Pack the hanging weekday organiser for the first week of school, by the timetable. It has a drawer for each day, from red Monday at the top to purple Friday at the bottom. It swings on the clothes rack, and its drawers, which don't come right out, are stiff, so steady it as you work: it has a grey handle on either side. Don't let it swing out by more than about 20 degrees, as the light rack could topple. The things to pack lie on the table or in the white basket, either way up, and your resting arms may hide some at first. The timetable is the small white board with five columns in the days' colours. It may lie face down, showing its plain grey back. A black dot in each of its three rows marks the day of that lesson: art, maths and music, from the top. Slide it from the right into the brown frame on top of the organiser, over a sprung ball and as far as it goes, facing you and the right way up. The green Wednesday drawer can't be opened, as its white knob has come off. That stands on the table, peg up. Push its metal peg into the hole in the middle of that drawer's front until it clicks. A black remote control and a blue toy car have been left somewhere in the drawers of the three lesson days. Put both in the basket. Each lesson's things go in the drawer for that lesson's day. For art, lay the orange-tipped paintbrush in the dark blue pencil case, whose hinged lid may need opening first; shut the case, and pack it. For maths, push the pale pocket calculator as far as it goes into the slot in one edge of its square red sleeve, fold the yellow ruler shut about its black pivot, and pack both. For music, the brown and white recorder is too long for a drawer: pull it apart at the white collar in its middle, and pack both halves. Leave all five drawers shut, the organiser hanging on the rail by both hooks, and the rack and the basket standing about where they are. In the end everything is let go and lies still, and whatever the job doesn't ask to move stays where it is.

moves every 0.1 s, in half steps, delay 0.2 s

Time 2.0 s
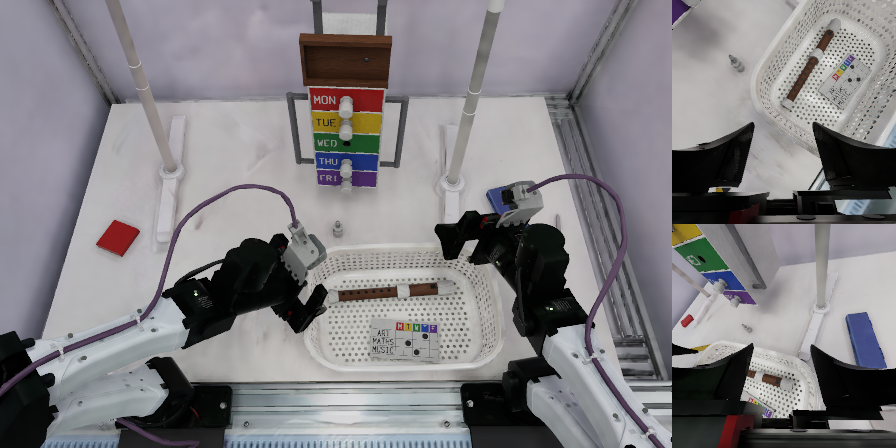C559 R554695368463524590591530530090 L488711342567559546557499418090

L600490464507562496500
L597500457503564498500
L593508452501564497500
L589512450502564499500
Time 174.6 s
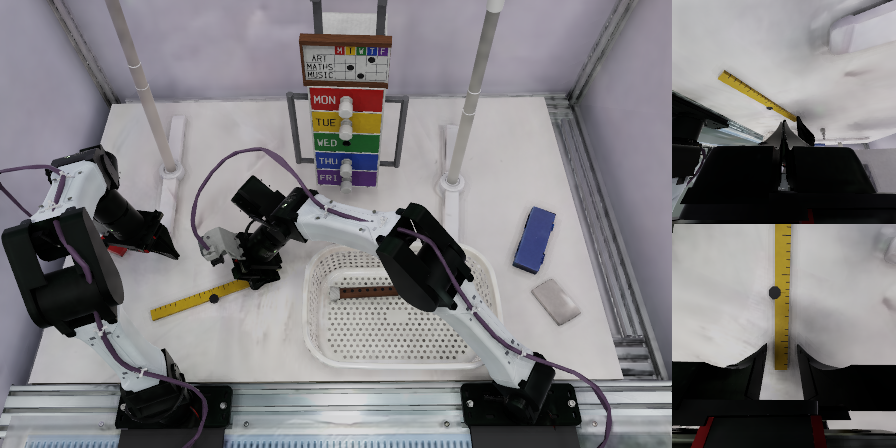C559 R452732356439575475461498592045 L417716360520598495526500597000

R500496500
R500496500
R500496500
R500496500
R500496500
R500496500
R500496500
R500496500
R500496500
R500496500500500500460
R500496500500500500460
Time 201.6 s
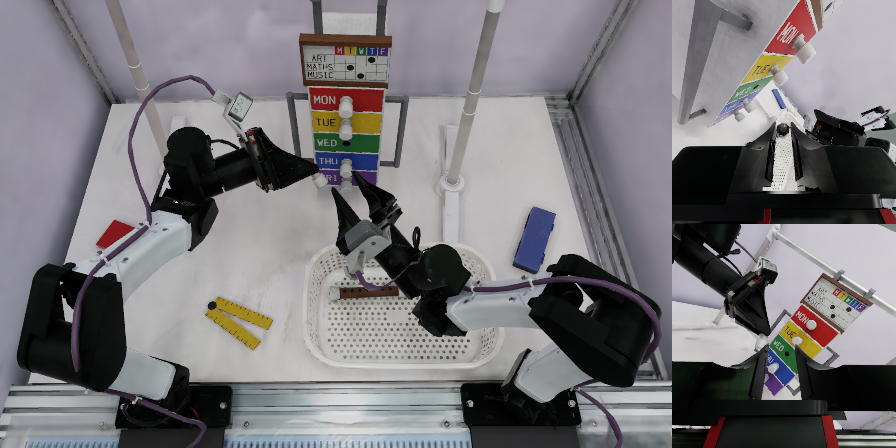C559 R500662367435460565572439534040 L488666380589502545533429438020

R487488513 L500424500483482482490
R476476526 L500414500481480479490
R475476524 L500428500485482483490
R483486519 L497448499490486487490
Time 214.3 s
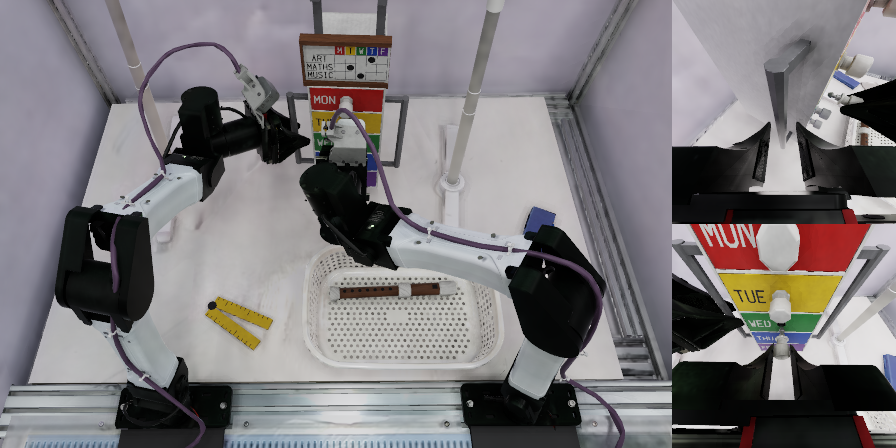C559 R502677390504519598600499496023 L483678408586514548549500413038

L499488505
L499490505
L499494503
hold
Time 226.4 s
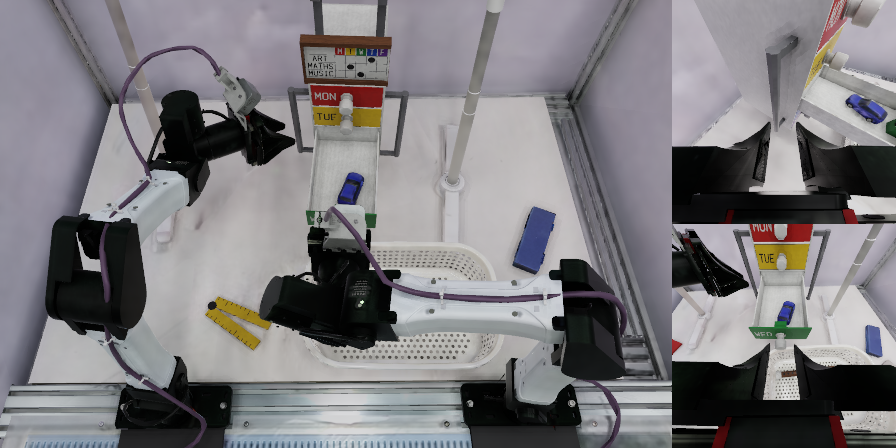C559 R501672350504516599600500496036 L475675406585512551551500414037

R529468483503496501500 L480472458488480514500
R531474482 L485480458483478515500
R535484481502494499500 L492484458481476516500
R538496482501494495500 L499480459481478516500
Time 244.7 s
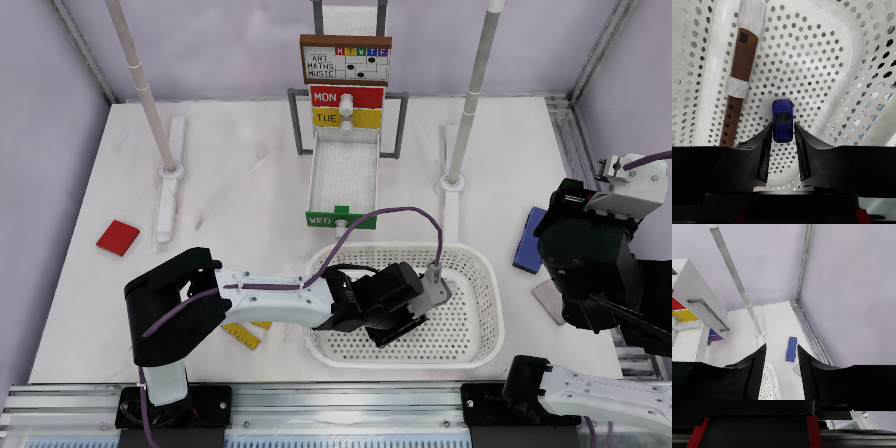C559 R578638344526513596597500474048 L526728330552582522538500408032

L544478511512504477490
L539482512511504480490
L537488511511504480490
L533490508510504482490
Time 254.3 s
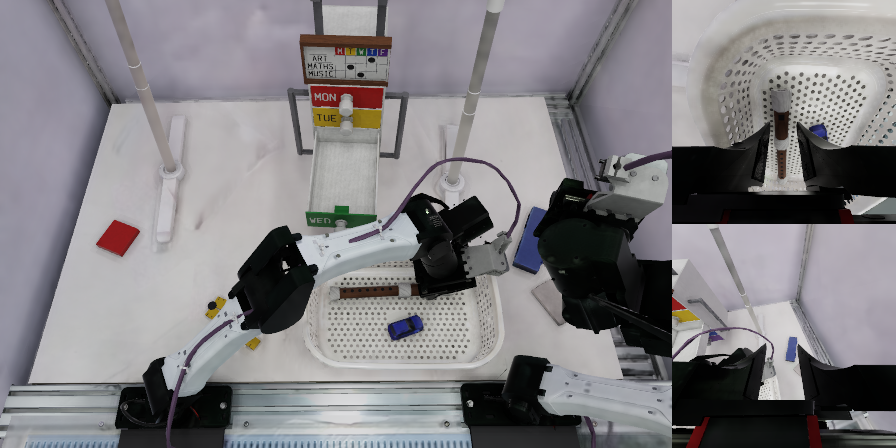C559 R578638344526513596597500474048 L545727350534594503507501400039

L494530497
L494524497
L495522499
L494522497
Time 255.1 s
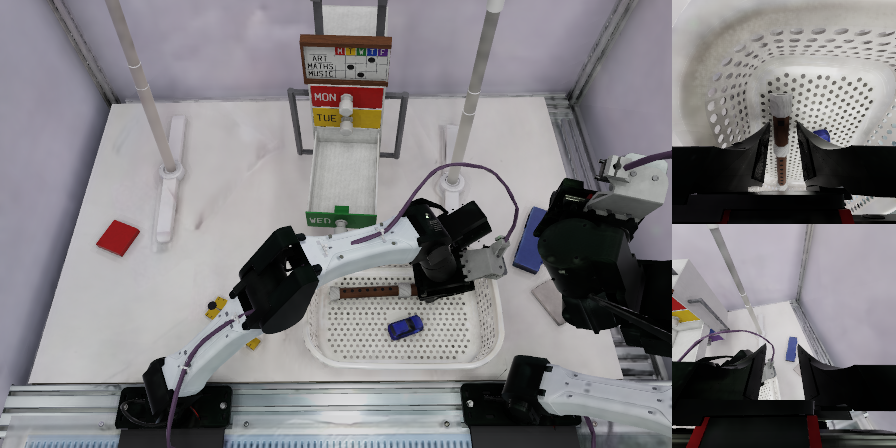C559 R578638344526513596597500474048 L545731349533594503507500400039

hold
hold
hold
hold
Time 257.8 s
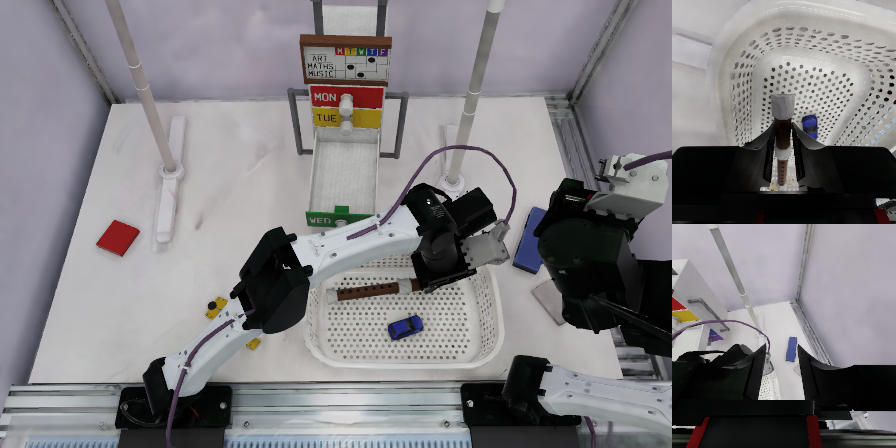C559 R578638344526513596597500474048 L543720348529596504521498402023

L487386470509456488490
L478392471508454490490
L469406472508454493490
L459420471505454497490
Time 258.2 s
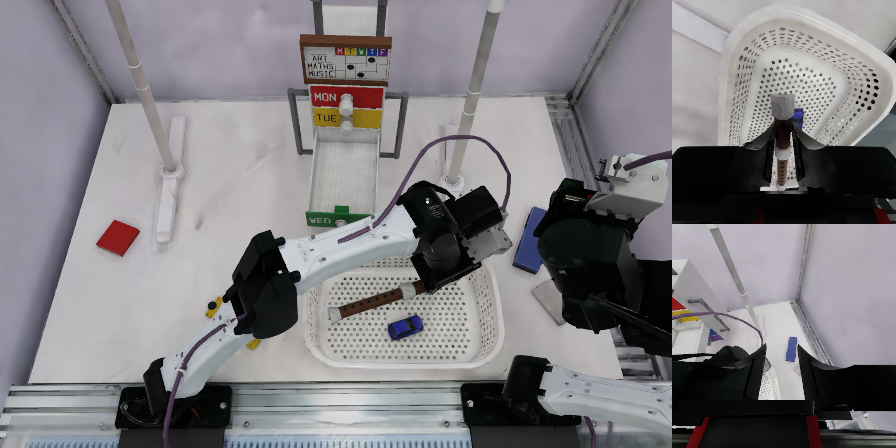C559 R578638344526513596597500474048 L542710344530595510538498408023

L451428468505454497490
L448428468505454497490
L445426470506454494490
L445426470508454493490
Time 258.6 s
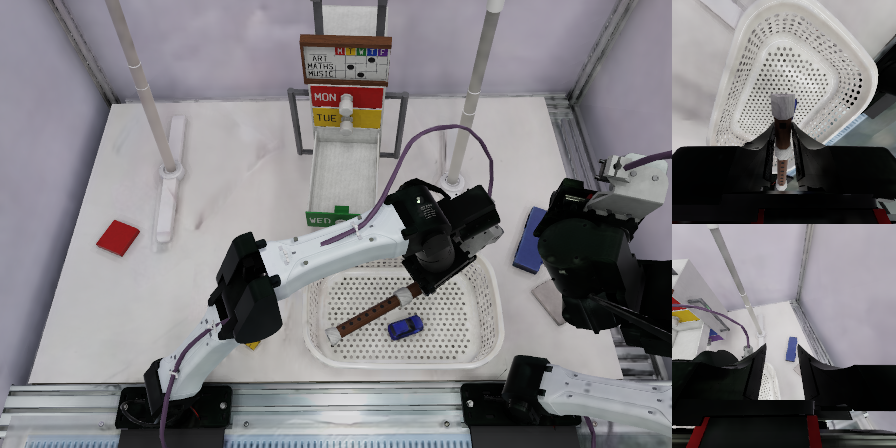C559 R578638344526513596597500474048 L537703341527595515556498417023

L441430470508454493490
L437436472508454493490
L435442473508454493490
L435448476509456495490
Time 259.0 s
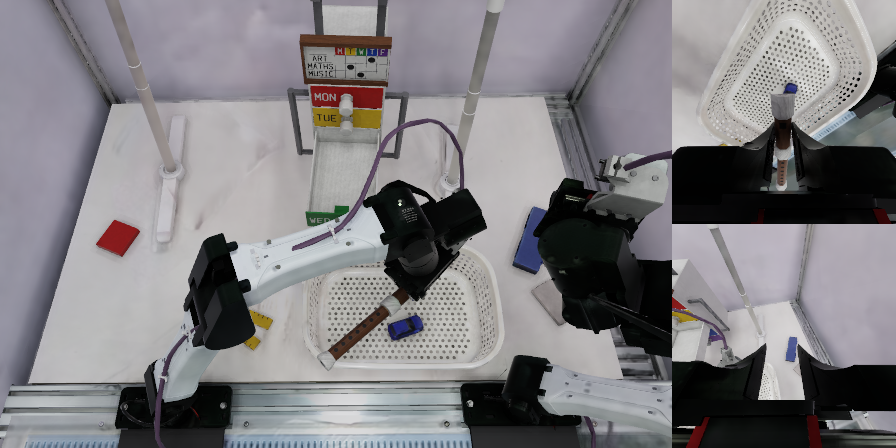C559 R578638344526513596597500474048 L530698337524595520569497428023

L437452479509456495490
L439456480509458495490
L439460483509460495490
L437462484510460497490
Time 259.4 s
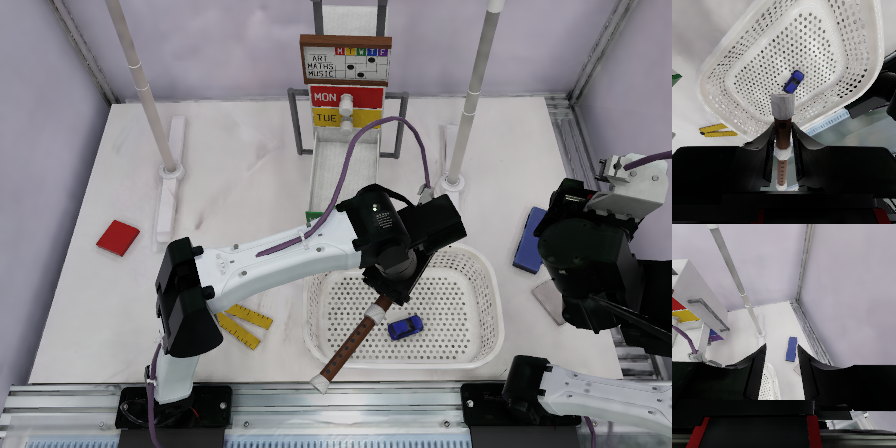C559 R578638344526513596597500474048 L521693332520595524583497444023

L438464485510462497490
L438466490508462498490
L438470493508462498490
L438474497508462498490
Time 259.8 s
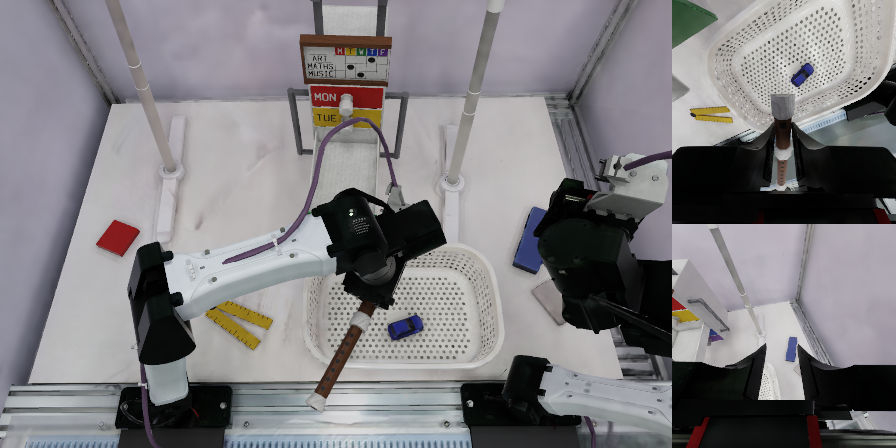C559 R578638344526513596597500474048 L513690330516595527591496459023

L437476500508460498490
L438476502508460498490
L438478504508460498490
L437480512508458498490
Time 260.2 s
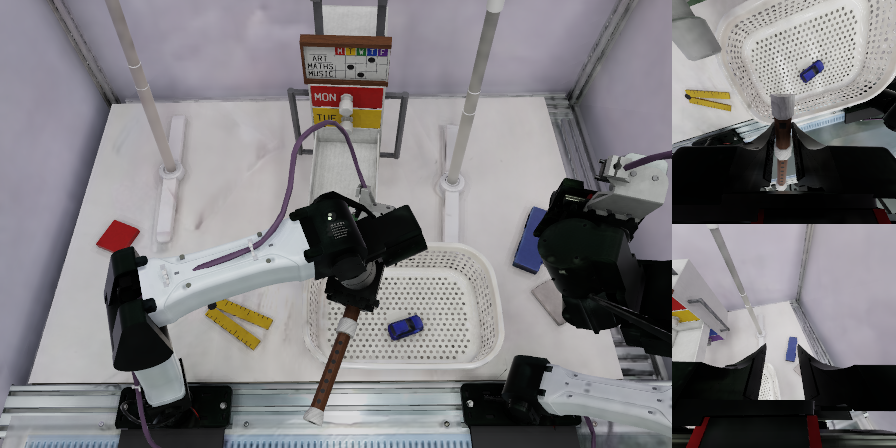C559 R578638344526513596597500474048 L506689327512595529596496473023

L436482514507458500490
L439482519507458500490
L439484519507458500490
R472512503497490499500 L440486521507462500490
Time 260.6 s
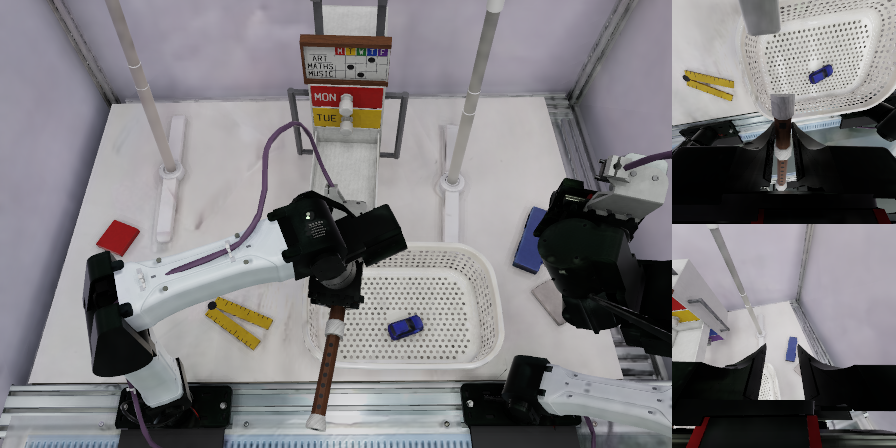C559 R578638344526513596597500474048 L499688327508595530599495489023

R442524504495480499500 L442486523507464500490
R430530504494476497500 L450486522509470499490
R419542501489474493500 L453486523508470502490
R416552499487474489500 L455488522508472502490
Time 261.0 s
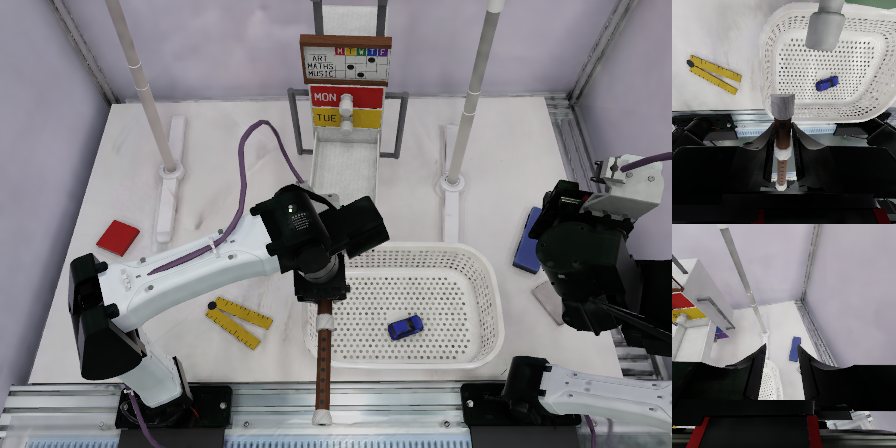C559 R576638344521513597598501478048 L494688329504595530600494504023

R414558495486472488500 L456488524508472502490
R410562488484470489500 L452488526508472502490
R409562484484468489500 L452488528508470502490
R410558481485470490500 L452488528508472502490
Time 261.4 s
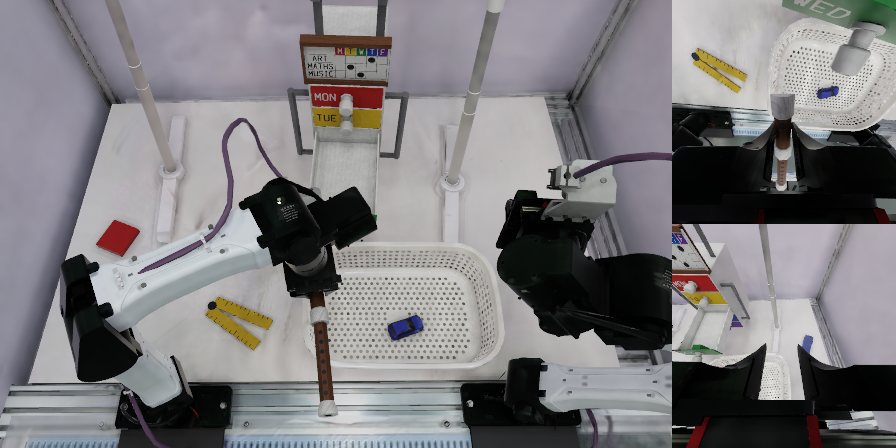C559 R563642344506517598600498494048 L489688332501596529598494518023

R409560475484470489500 L453490527506472503490
R407556471484472493500 L455490526506474503490
R402556467485470495500 L455488526506474503490
R426550474486478496500 L461488521506480503490
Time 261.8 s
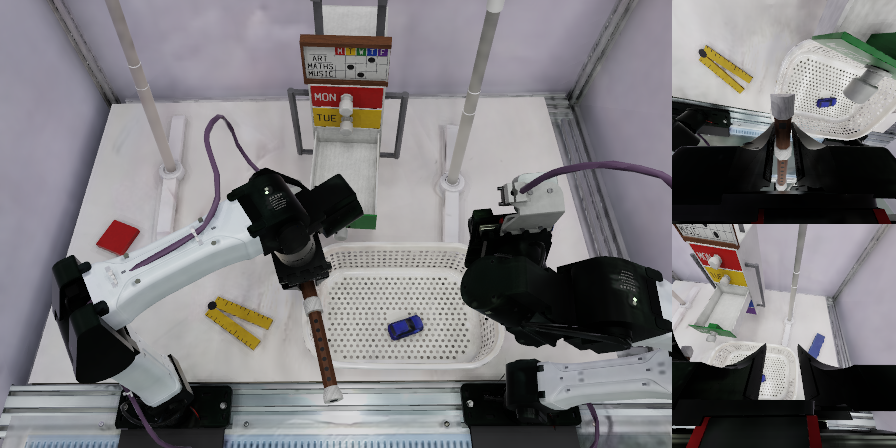C559 R550648341492522597599493510048 L485688336498596529595493530023

R427548471486478496500 L460488519506480503490
R425544468486478496500 L461488521506480503490
R412546461485474495500 L458488523506478503490
R430542467486478496500 L462488518506482503490
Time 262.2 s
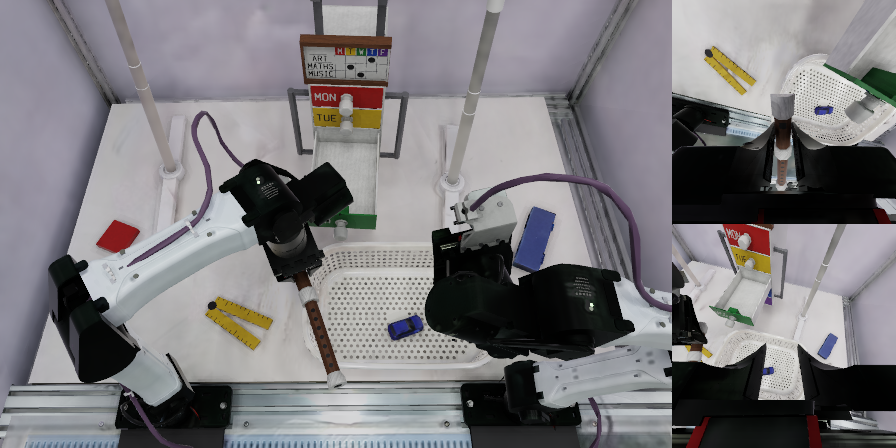C559 R538653337481527595597490522048 L482688340496596528592493538023

R430544464486478496500 L464488517506482503490
R427548459487478494500 L464488517505482501490
R419550453487474494500 L461490521505480501490
R431548462489478493500 L464490517504482502490
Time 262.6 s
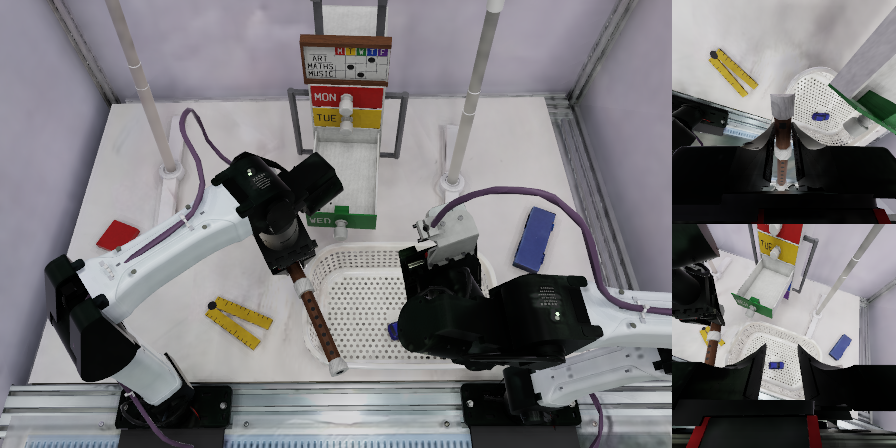C559 R528657333472532591594489533048 L479688343494596528589492546023

R433550461489478493500 L469488514504484502490
R436550459489478493500 L470488513504484502490
R425558451489476493500 L469488514504484502490
R442554460490480492500 L474488511504486502490
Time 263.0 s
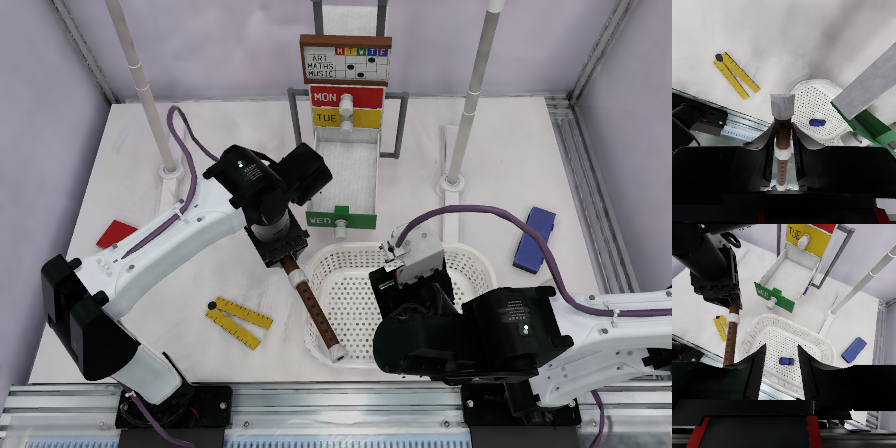C559 R518662327464536586590490542048 L476688346492596527585492552023

R444552461490482492500 L476488510505486501490
R447548462490482494500 L477488511504486502490
R456538468491484496500 L478488510504488502490
R457538467492484495500 L481488507504490502490
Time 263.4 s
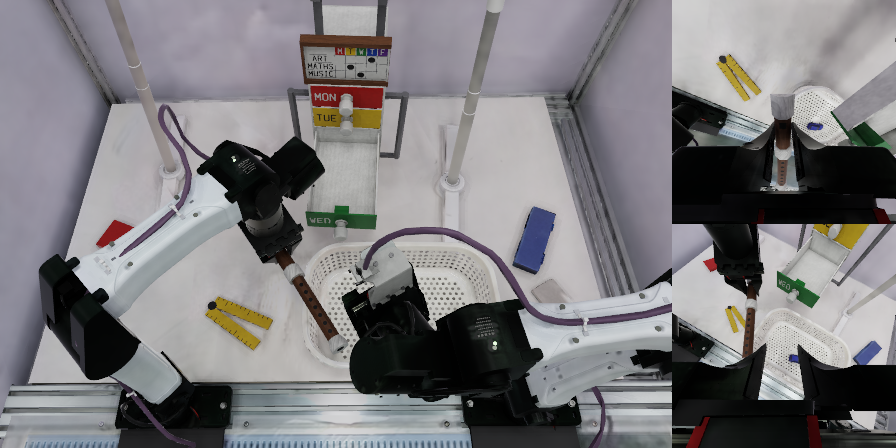C559 R509667322457540581586489550048 L473688348491596527582492557023

R464536466492484495500 L488488503504494502490
R471532471494488494500 L491488501504496502490
R470538473494488494500 L490488499504496502490
R472536480496490493500 L490488499504496502490
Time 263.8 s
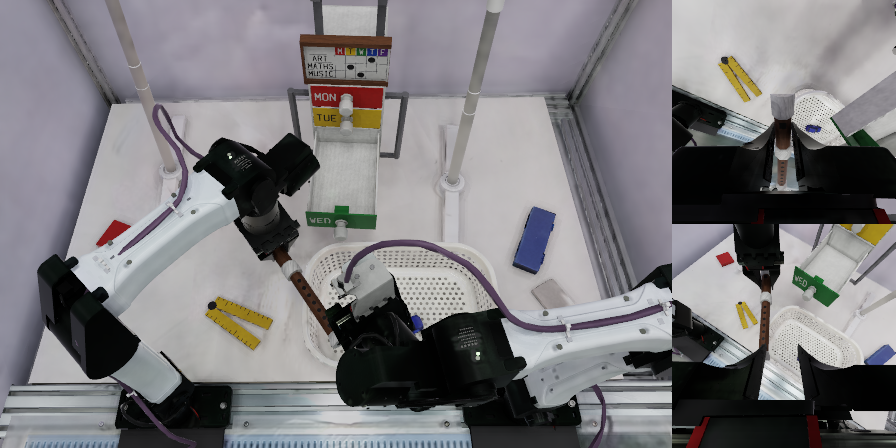C559 R503670317452542577583491556048 L472688350490596527580492559023

R470534481494488494500 L491488501
R473534481496488493500 L494488501
R480536489496490493500 L495488503505498501490
R486536496496494493500 L496488505507500500490
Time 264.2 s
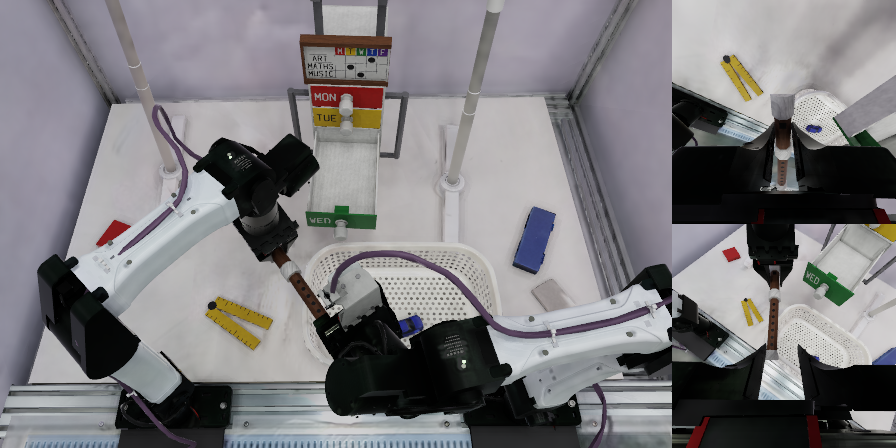C559 R499672315450543575581492558048 L471688349489596526579493560023

R488536503498496492500 L498490504
R490536506499496494500 L499494503
R491534508499496494500
R495532508499496494500
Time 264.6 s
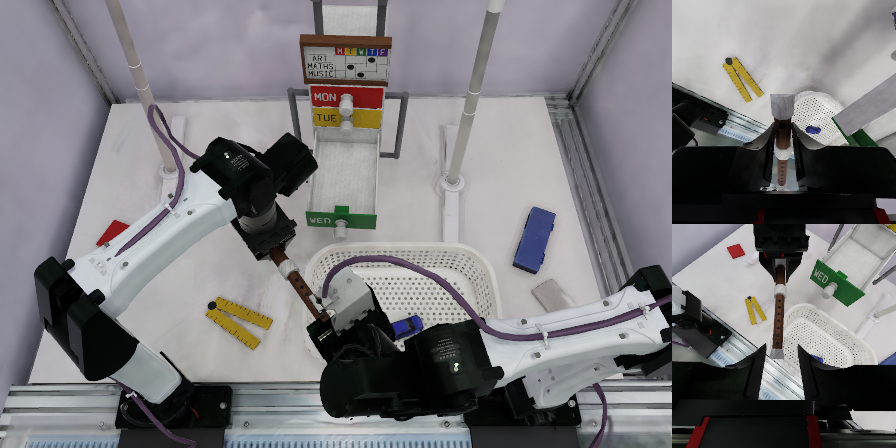C559 R497674314449544574579492560048 L470686349488595528579492561023

R495522503 L504502502
R496520500 L504502502
R498520501 L504502502
R500520500 L504502502
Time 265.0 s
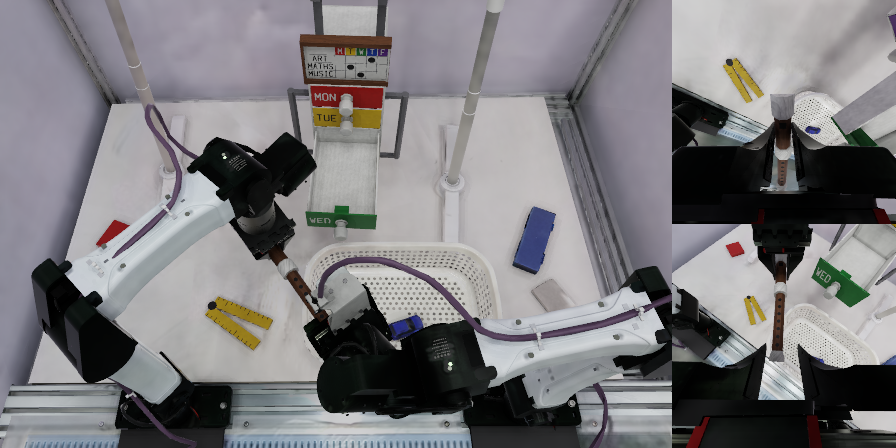C559 R497676315449544574579491561048 L470686349488595528579492561023

R501520502497498495500 L504502502
R501518502 L504502502
R500512500
R499506498
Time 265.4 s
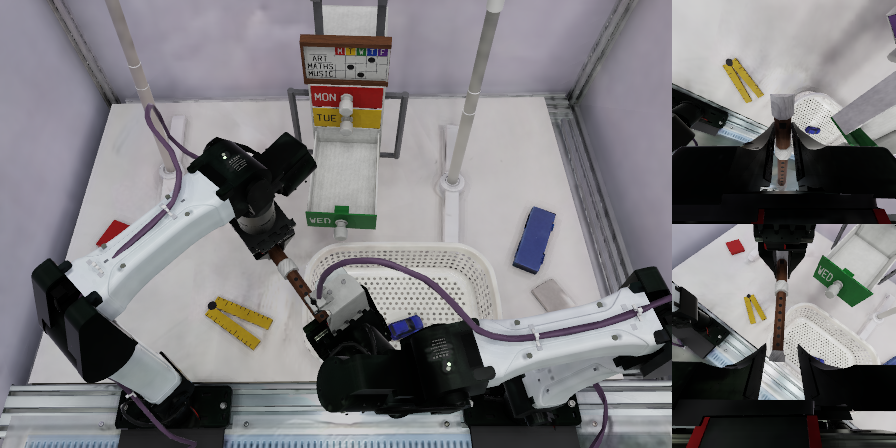C559 R496677315449545573579491561048 L470686349488595529579491561023

hold
hold
hold
hold
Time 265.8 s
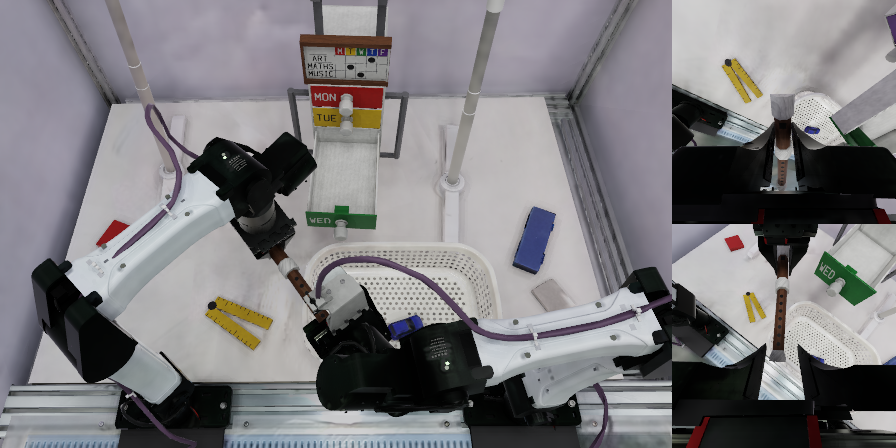C559 R497678315449546572578490562048 L470686350489595529579491561023

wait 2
R488508512504504500500
R476518523507506500500
R476518523509506499500
R480516528507506500500
R481504527506504503500
R481500530506504506500
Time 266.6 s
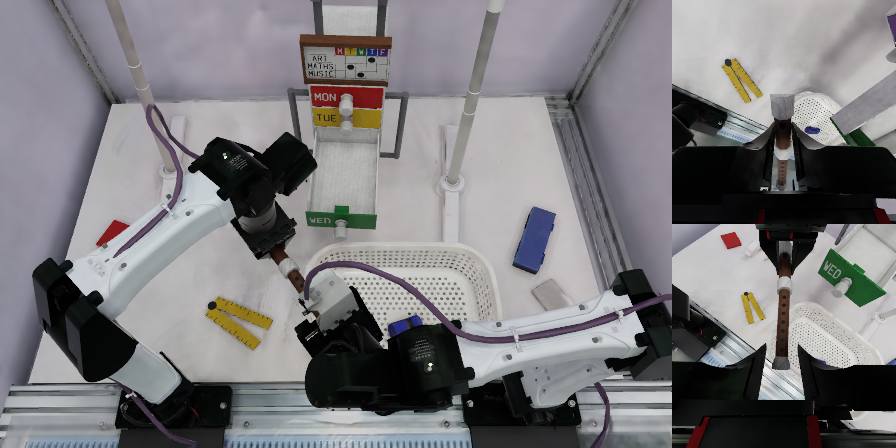C559 R494682317450546574579488560048 L471686350488595529579491561023

R485502523505504504500
R487504517
R488504514
R490504518
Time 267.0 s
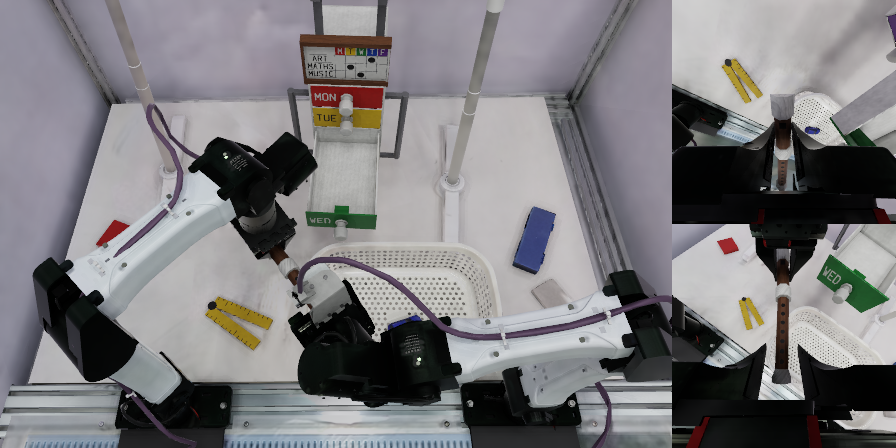C559 R491683320451544575580488559048 L471686350488595529579491561023

R491506519
R490508518
R489506513
R492504507
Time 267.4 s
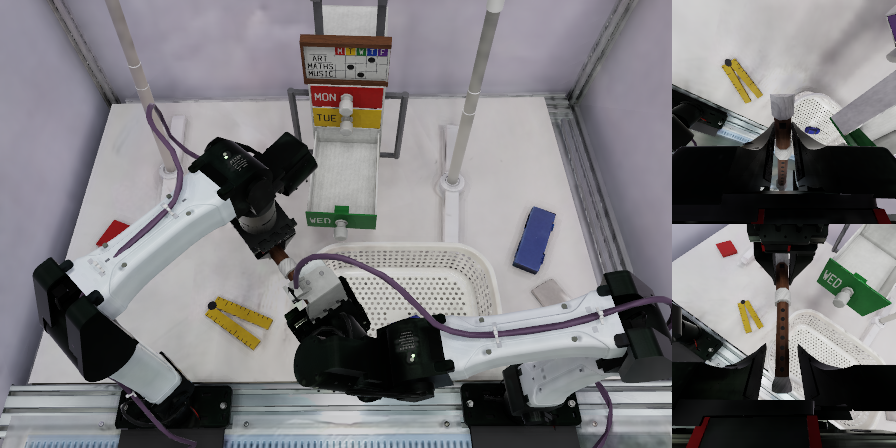C559 R490684323452543576581488558048 L471686350488595529579491561023

R495502503
hold
hold
hold
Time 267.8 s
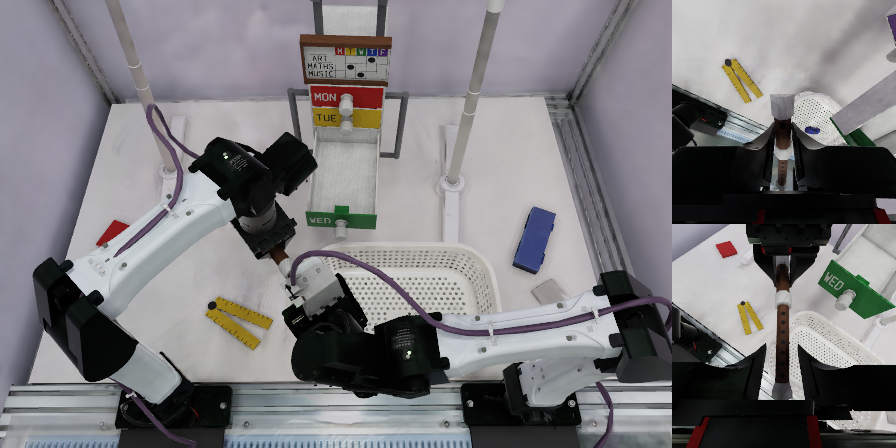C559 R489684324452543576581488558048 L471686350488595529579491561023

hold
hold
hold
hold
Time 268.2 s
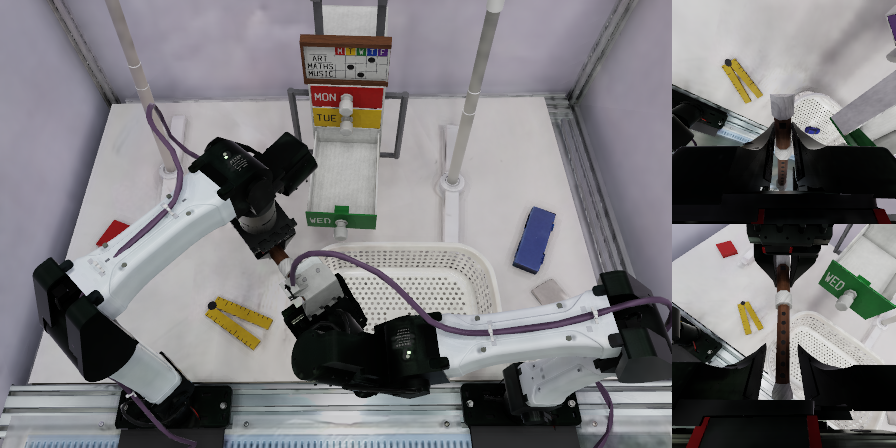C559 R489684324451543576580488558048 L471686350488595529579491561023

hold
R500500500500500500460
R500500500500500500460
R500500500500500500464
R500500500500500500481
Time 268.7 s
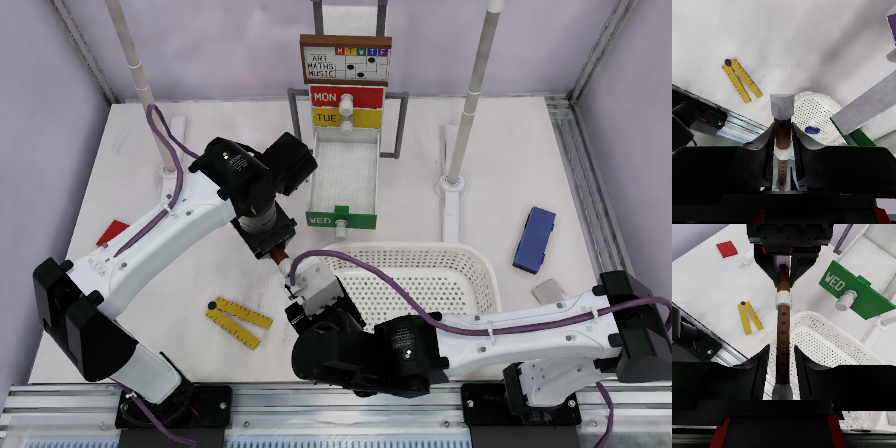C559 R489684324451543576580488558028 L471686350488595529579491561023

R501500502500500500481
R500500500500500500481
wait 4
R501502497497498502490 L495500503503498501490
R501504495494498506490 L491498508505496501490
R499504491491496508490 L487498513508496502490
R500506488489494509490 L485498514509496504490
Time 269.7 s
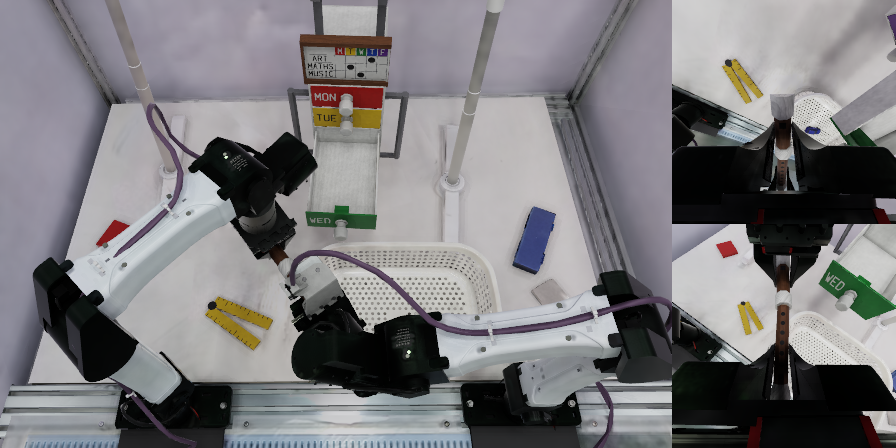C559 R489684324451543576580488558020 L470686350488595529579492561023

R503506485487492510490 L481496516511496503490
R502506483488492507490 L481498516511496503490
R502506483482494513490 L482498517518494494490
R502506483479494519490 L485498518522494487490
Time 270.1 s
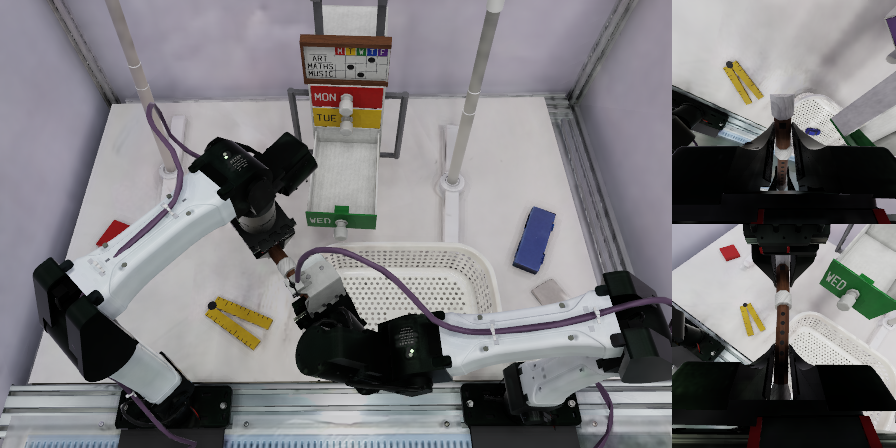C559 R489685324449542575581492559020 L470686350487595529579492561023

R503504485481494518490 L485496518527494482490
R503498485485496514490 L488492519527494479490
R503498485490496506490 L489492520523496484490
R503502485492496502490 L489496520517496493490
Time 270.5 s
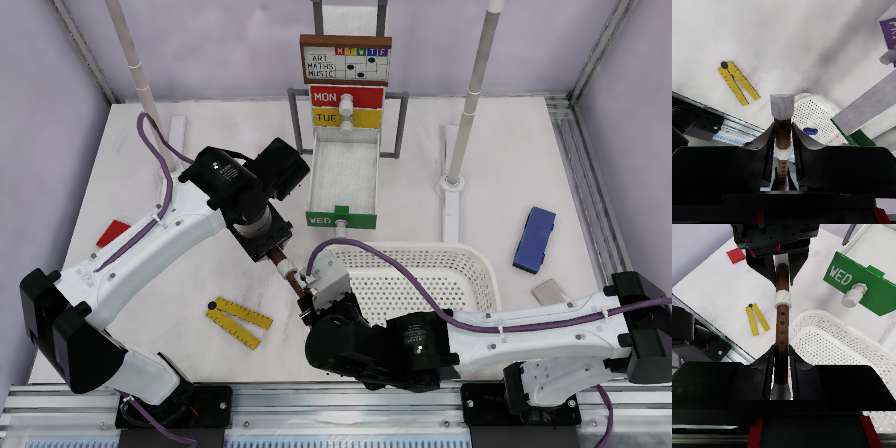C559 R488685324446543572580501560020 L470687350493594534578484561023

R505504488493498500490 L491498519512496497490
R506504487493498500490 L491498519511496498490
R506504487493496500490 L491500519511496498490
R506504490495496499490 L491500519511496498490
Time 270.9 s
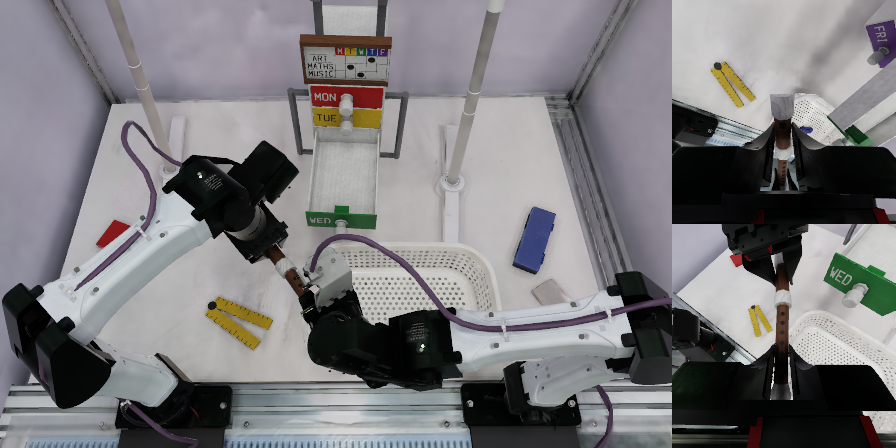C559 R488685324445542572580504559020 L469686350497593538577478560023

R506504490 L488498519510494501490
R503502494 L488494519511494503490
R503502494 L488494519509494504490
R501504495 L490496515508496505490
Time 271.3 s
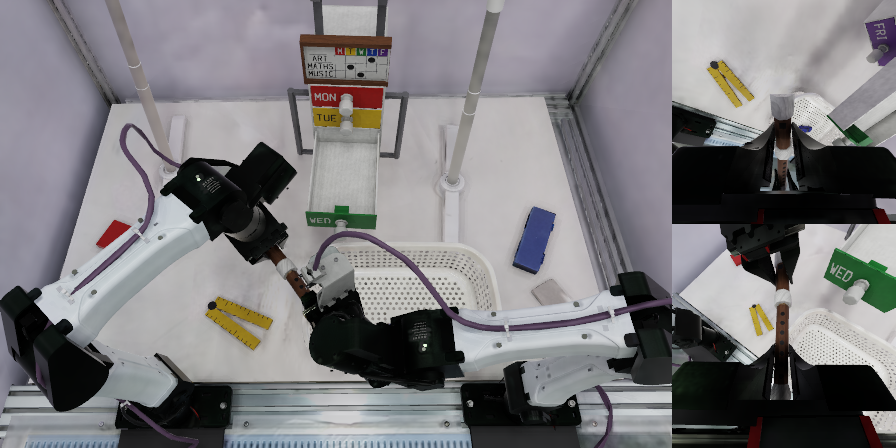C559 R489685324445544571580506559020 L470687350499592538576476560023

R496498500
R493490509505504504490 L505506481493504500490
R494486513504506507490 L506508478490506499490
R494486513504506507490 L504508479490504499490
